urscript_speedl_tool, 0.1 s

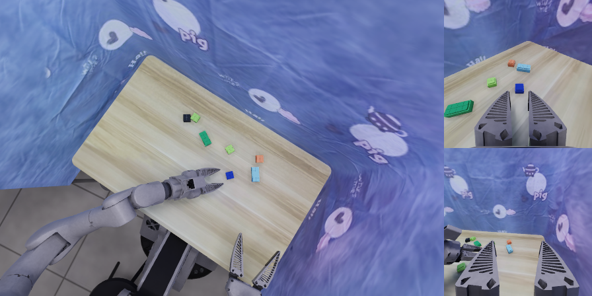R 117 758 -210, 39 34 86, 91 2 -42, 119. L -14 948 -1, 69 70 17, 24 0 -97, 49. Camera 1012, 0 99 13, 100 0 0

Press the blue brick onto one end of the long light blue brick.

speedl(in_tool([0.000, 0.000, 0.000, 0.00, 0.00, 0.00]), a=5) # right
rq_move(3) # right
speedl(in_tool([0.008, 0.011, 0.076, 0.00, 0.00, 0.00]), a=5) # left
rq_move(151) # left
